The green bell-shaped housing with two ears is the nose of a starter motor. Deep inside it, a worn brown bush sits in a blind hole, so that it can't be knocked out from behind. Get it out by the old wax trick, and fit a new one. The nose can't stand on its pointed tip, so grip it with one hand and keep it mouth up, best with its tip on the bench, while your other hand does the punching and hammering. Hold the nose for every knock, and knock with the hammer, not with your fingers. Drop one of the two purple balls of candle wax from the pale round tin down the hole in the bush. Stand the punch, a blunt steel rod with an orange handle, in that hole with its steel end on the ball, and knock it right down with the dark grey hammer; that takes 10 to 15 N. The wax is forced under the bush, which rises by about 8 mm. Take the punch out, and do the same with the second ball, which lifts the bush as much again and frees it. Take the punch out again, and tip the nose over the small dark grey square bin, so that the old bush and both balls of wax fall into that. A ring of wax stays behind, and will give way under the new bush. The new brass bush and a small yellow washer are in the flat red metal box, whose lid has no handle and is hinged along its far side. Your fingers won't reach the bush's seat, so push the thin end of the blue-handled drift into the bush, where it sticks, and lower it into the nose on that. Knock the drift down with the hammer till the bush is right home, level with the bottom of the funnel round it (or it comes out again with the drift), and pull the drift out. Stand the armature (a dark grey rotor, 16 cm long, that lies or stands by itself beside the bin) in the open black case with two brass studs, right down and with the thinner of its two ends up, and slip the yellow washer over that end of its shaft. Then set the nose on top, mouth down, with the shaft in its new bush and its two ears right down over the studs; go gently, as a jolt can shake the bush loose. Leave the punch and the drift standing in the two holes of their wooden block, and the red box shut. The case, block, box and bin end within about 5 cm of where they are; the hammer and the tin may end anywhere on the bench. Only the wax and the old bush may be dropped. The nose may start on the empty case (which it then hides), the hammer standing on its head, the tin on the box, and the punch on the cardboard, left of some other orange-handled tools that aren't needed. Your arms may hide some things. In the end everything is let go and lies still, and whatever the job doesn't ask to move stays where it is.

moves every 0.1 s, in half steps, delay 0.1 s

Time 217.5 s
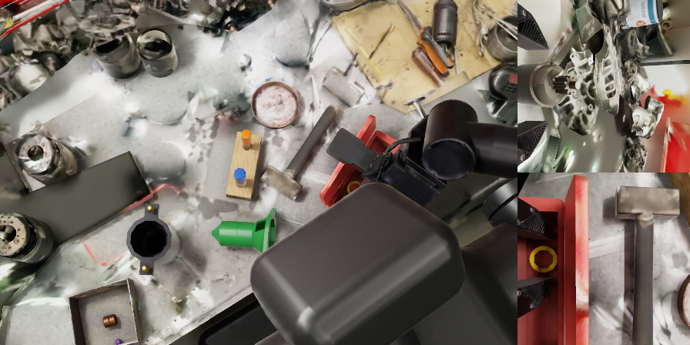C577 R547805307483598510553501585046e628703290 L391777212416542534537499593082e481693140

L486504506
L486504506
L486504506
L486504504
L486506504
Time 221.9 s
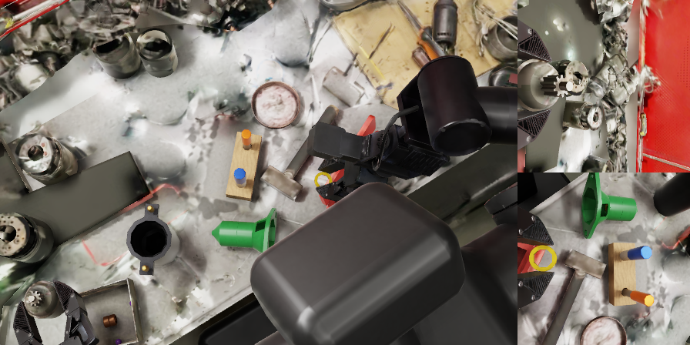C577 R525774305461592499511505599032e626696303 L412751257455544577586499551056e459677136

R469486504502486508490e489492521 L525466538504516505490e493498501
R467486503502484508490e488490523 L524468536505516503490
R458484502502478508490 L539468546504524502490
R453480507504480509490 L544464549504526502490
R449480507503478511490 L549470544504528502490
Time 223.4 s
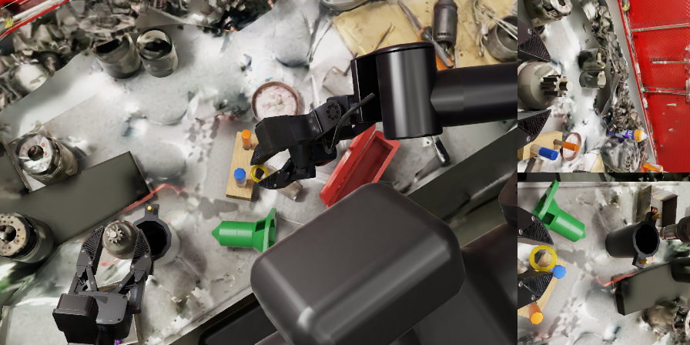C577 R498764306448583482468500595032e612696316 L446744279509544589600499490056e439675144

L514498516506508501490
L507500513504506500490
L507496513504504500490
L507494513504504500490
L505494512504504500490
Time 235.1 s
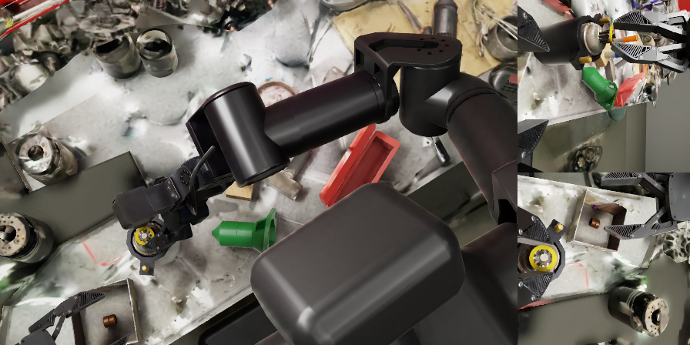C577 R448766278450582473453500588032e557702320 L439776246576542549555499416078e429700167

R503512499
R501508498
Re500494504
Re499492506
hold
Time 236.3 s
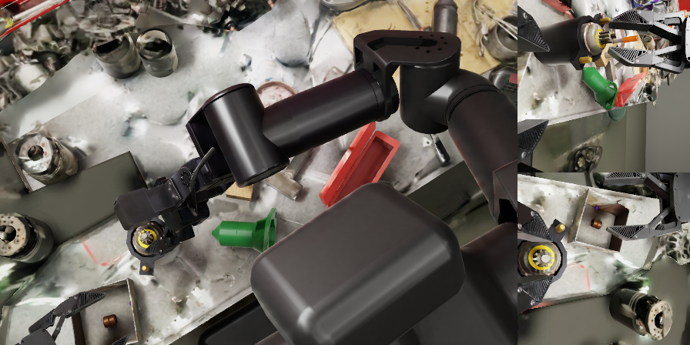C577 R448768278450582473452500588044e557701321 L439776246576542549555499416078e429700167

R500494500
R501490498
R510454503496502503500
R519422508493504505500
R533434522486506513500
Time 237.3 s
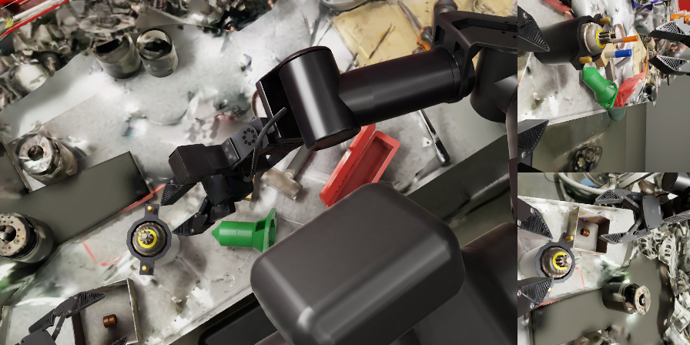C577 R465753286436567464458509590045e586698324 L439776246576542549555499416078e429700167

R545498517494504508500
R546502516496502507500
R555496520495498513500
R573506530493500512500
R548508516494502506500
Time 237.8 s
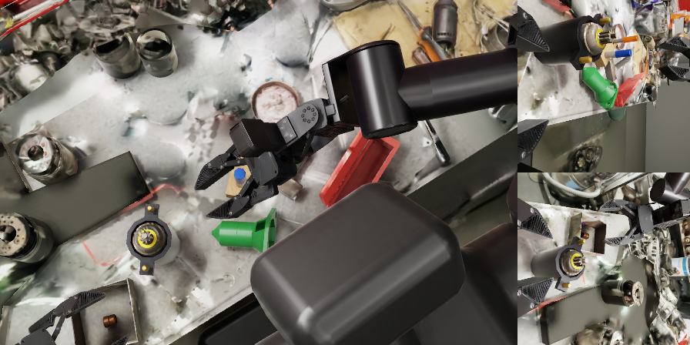C577 R478751292428557461458509590045e607693321 L439776246576542549555499416078e429700167

R550514517498498504500
R557508521502494508500
R572518531503496506500
R546514516
R545518517502494501500
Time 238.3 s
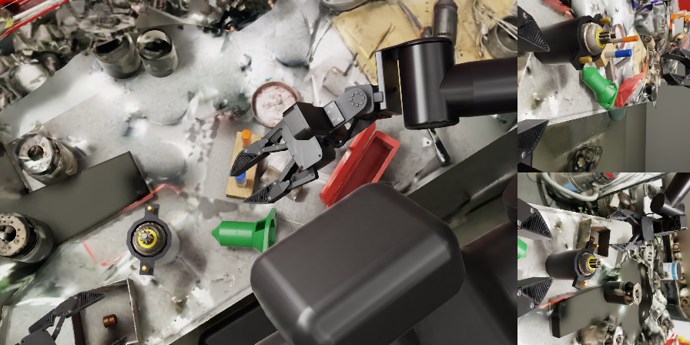C577 R491753298426554459456506589045e620686316 L439776246576542549555499416078e429700167

R558516519504488505500
R569526532508490502500
R545518517504494500500
R543520516503492499500
R556524518507484499500
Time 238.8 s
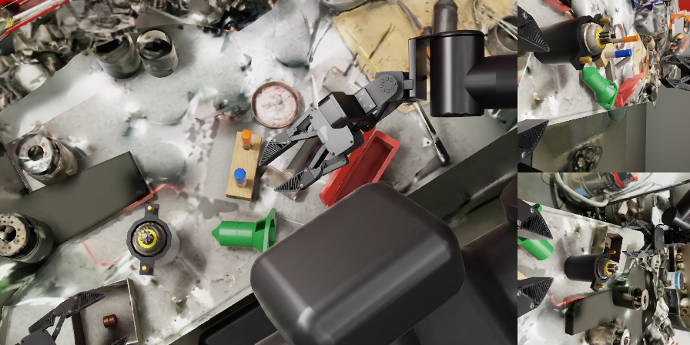C577 R504756302428552454446501584045e625682314 L439776246576542549555499416078e429700167

R565532530511484497500
R540520519505490498500
R541524517505490496500
R554530517508482493500
R561536526511480492500
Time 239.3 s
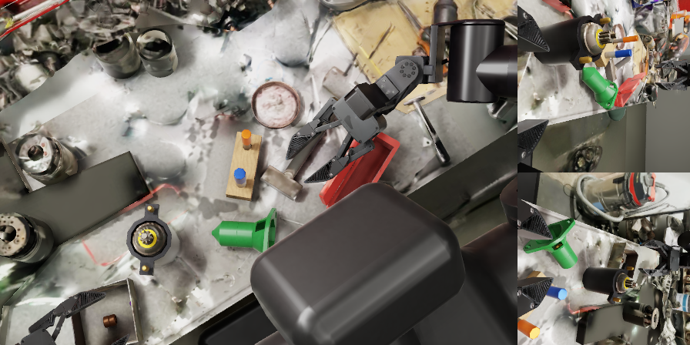C577 R517763307437558449435497576045e626681314 L439776246576542549555499416078e429700167

R535522519506488497500
R534524518506486494500
R543530516507480490500
R542530523507482490500
R526518514505488496500
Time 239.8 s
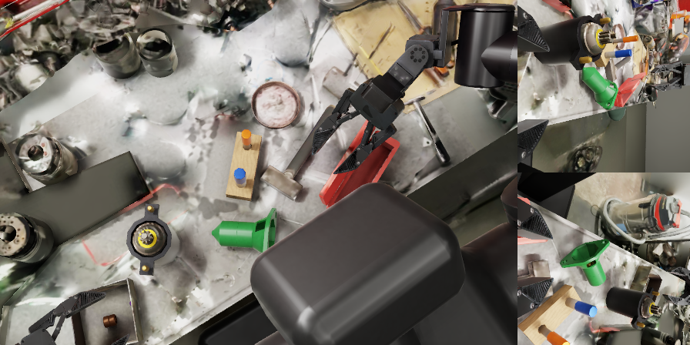C577 R528769312448565444425497566045e625682315 L439776246576542549555499416078e429700167

R519516510505490496500
R523520508504488493500
R520516509503490495500
R516514508502492496500
R513512505502494496500
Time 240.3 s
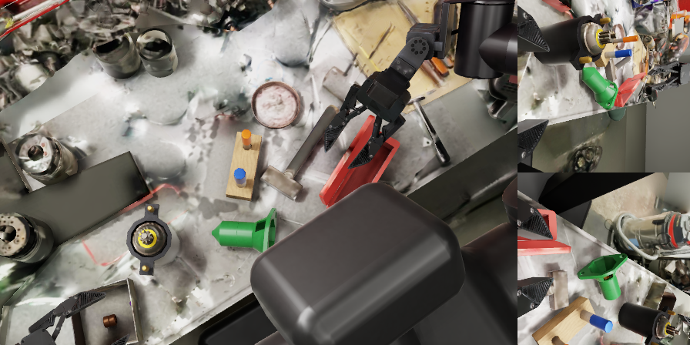C577 R534773314456569442419498559045e623683316 L439776246576542549555499416078e429700167

R510510503502494496500
R508508502501494498500
R508508502501494498500
R511508501502494496500
R508508502
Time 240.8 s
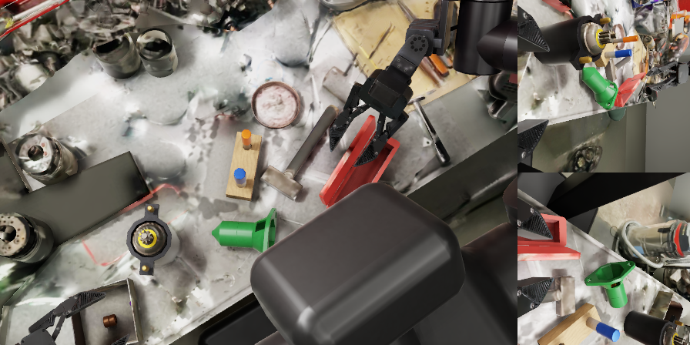C577 R537776316461571441416500555045e621684316 L439776246576542549555499416078e429700167

R504504502
hold
hold
hold
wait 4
R500508500500498500484 L528490503499508502496
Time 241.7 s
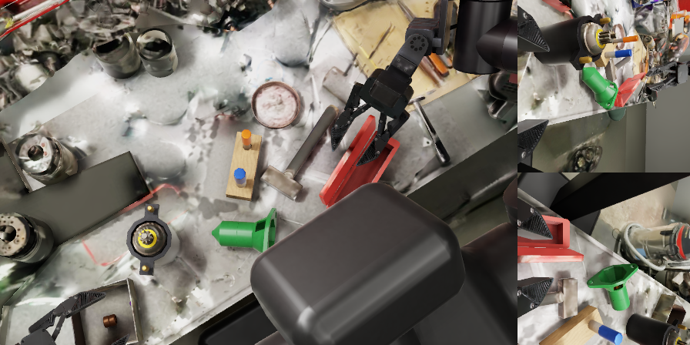C577 R537776316462571441416500554045e621685317 L439776246576542549555499416078e428698167

R500516500500498500484 L555480507498516504500
R500518500500500500488 L569474503496520503500
R501512498 L543484500496512503500
R501518498 L544486503497514505500
R499526497 L558484506498518508500
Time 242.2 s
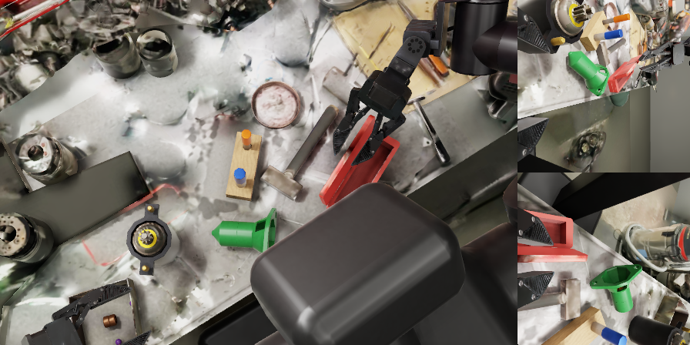C577 R537779316462571441415500553030e619687317 L451772248580545540545499411075e426693165

R499532497 L570478510501522507500
R501520498 L543486505500514504500e496494498
R507514495502500501500 L542492511501514507500
R514514491504500505500 L557496517502518513500
R517514489503500506500 L562490524504520514500
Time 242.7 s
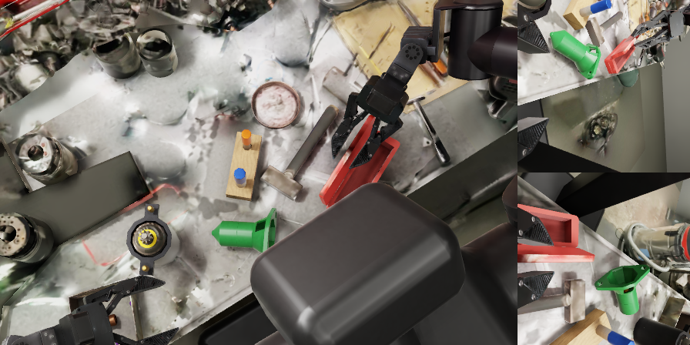C577 R538784315461571442415497553030e618689316 L466769250581552526529501404075e424691166

R525508486506500510500 L557498533507520517500
R530502482509502514500 L556508543511520522500
R527502483506502510500 L543502539510514515500
R527504483508500511500 L535508546512510516500
R526504482511500517500 L531526553513512523500
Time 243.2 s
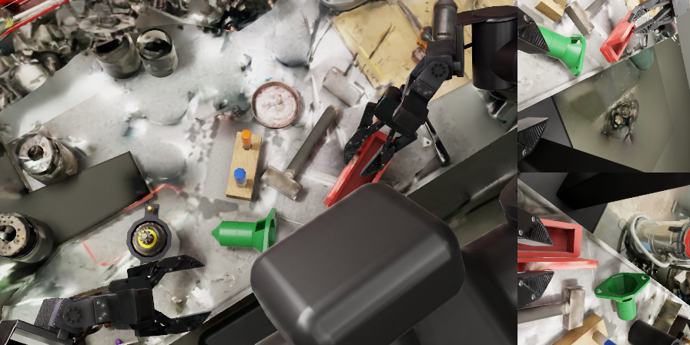C577 R543785312452570447417483552030e623687313 L478773258574565517514510402075e425697170

R526504485509500514500 L531516548512510516500
R525506486507500513500 L522518552515506515500
R524508488509502516500 L517534557515506519500
R526512489509502514500 L519530558514504516500
R524512488505500507500 L514532559517502516500
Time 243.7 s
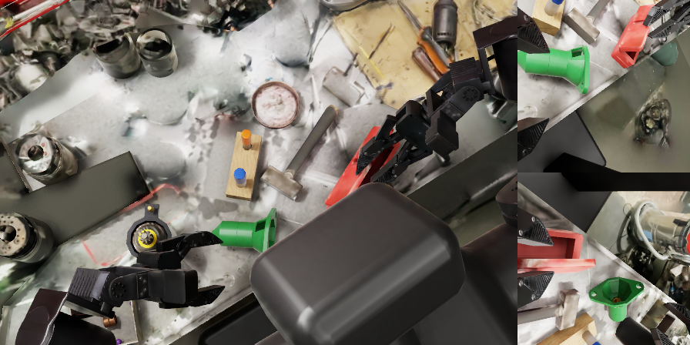C577 R549787308442567453420466550030e626685311 L484781270563575521504523403075e430707176

R519510490504500505500 L508538561518502517500
R518508492504502505500 L511540560516502517500
R512504495 L508520540510502510500
R511472497 L507502517
R511446497 L497500505
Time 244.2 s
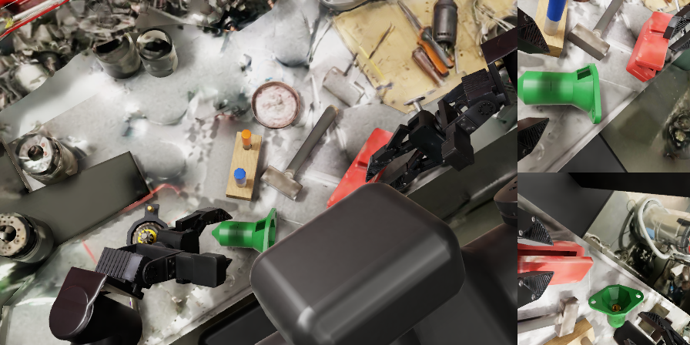C577 R552787306440566455421463549030e628683310 L485788281555579528500534406075e434714181

R510456498
R502464501
R497462501
R498464504
R500470504
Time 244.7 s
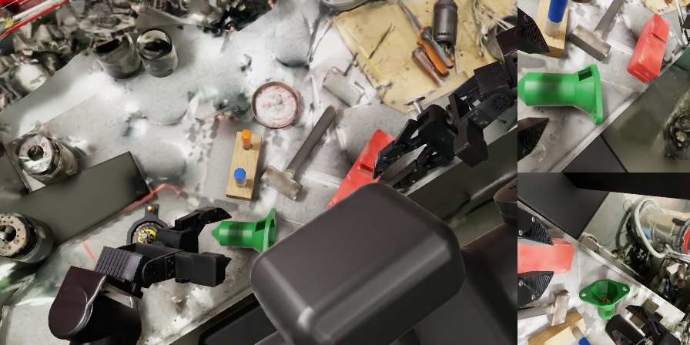C577 R553776305440566455421463549030e633675309 L485788281555579528500534406075e434714182

R500476504
R498482504
R499484502
R499486502
R498486504
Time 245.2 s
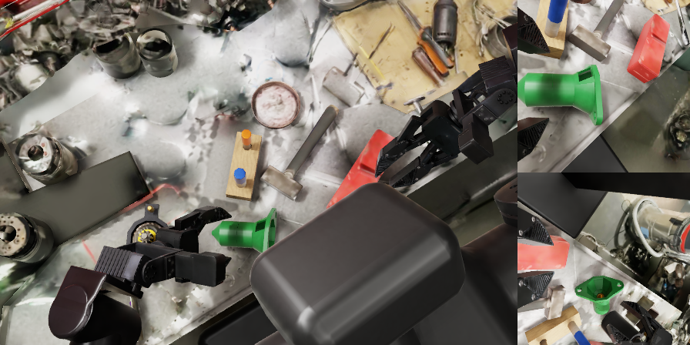C577 R554772305440566455421463549030e634671308 L485788281555579528500534406075e434714182

R498486504
R500486504
R500492504
R498496504
hold
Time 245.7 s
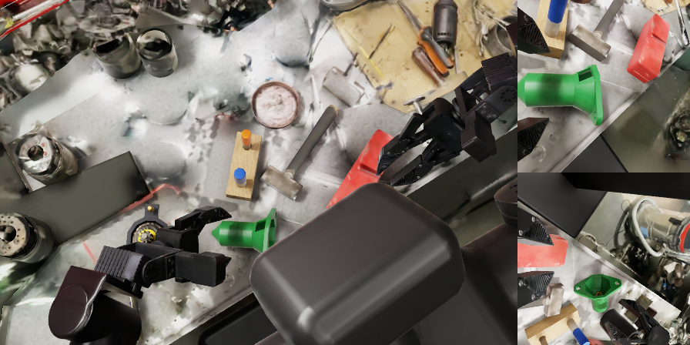C577 R553770305440566455421463549030e635670308 L485788281555579528500534406075e435715182

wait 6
R500500500500500500540 L511522506
R500500500500500500540 L519544510498500499500
R500498500500500500540 L524548510
R500498500500500500522 L520542513
R495498504490510502510 L517536511
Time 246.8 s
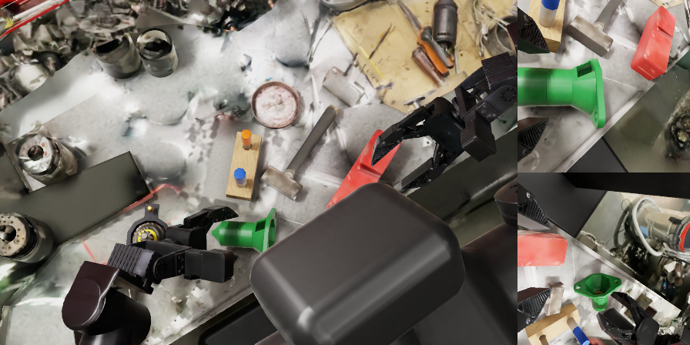C577 R553770305440566455421463549076e635670308 L489797283555579528500533406075e438718185

R491496509481522501500 L514532508
R494502506479524498500 L507518504
R494502506477524497500 L502504501
R494500506476526498500
R495500504478526499500
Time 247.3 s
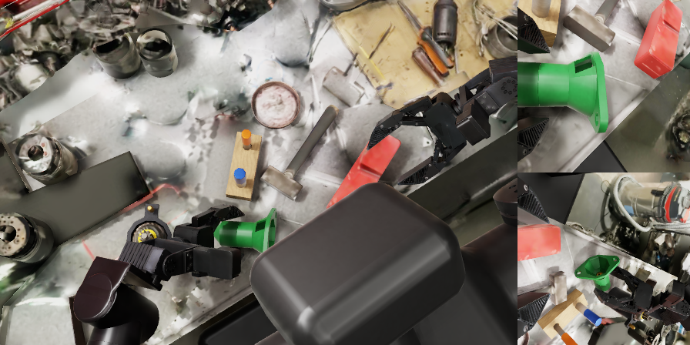C577 R550767310430558458436474572079e635671307 L490801284555579528500533406075e440720188

R495502504479524498500
R494500506477524497500
R498502499487514500500
R499502497489510499500
R496500503485516499500
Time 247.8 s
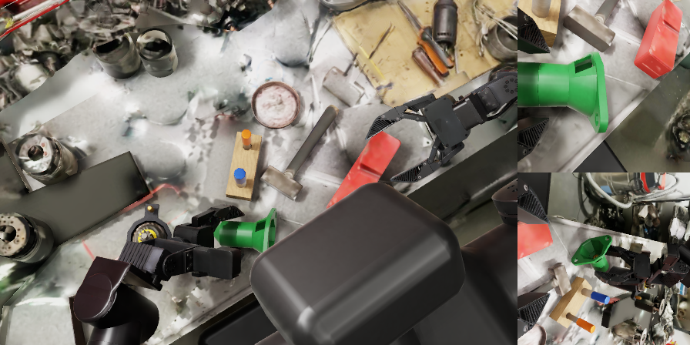C577 R548767312423552463450486586079e636672306 L490801284555579528500533406075e440720188

R496500500485516499500
R498500499485514499500
R496498503485516499500
R496500503485516499500
R499502497491508500500
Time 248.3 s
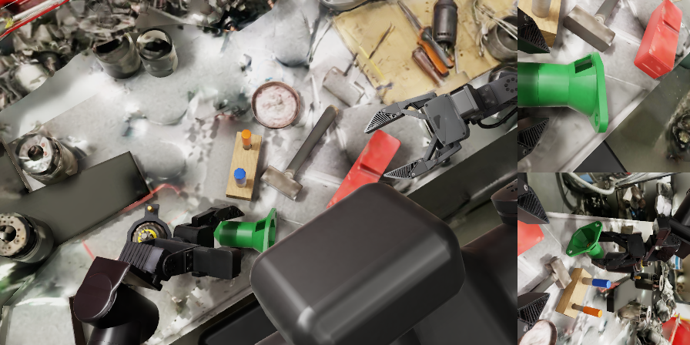C577 R546766315418547469464499593079e636671306 L490801284555579528500533406075e440720188

R501504494
R500502496
R500502496
R502502496
R502502496
R500502496
R500502496
R502502496
R502502496
R502502496
R500502496
R500502496
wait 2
L500500500501502498460
L500500500501502498460
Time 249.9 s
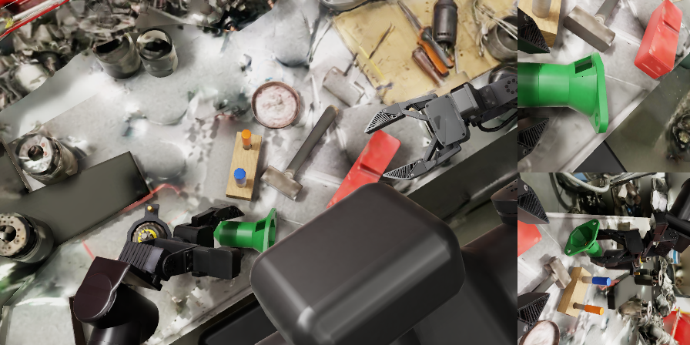C577 R547766314418547469464500593079e636671306 L491801284556578528500533406066e440720188

L497502501500500500460
L500502500500500500460
L500502500500500500460
L500502500500500500460
L500478500
